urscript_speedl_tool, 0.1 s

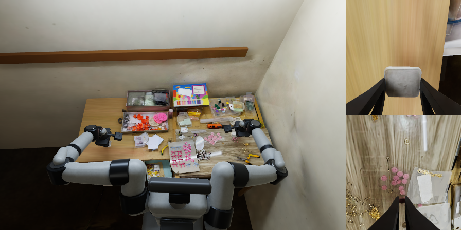R 426 1158 608, -1 100 0, -6 0 100, 7. L -376 1130 535, 0 100 -1, -3 -1 -100, 41. Camera 1202, 1 84 55, 100 -1 0

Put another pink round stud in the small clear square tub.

speedl(in_tool([0.269, 0.060, -0.007, -0.03, -0.01, -0.08]), a=5) # right
rq_move(255) # right
speedl(in_tool([0.000, 0.000, 0.000, 0.00, 0.00, 0.00]), a=5) # left
rq_move(156) # left
